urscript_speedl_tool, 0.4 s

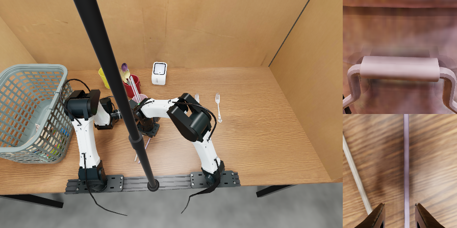R -109 826 412, -2 100 1, 94 2 -35, 28. L -171 817 564, 92 14 36, 37 -2 -93, 88. Camera 852, 1 84 55, 100 -1 0

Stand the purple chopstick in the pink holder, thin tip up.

speedl(in_tool([0.000, 0.000, -0.001, 0.00, 0.00, 0.00]), a=5) # right
rq_move(179) # right
speedl(in_tool([0.000, 0.000, 0.000, 0.00, 0.00, 0.00]), a=5) # left
rq_move(32) # left
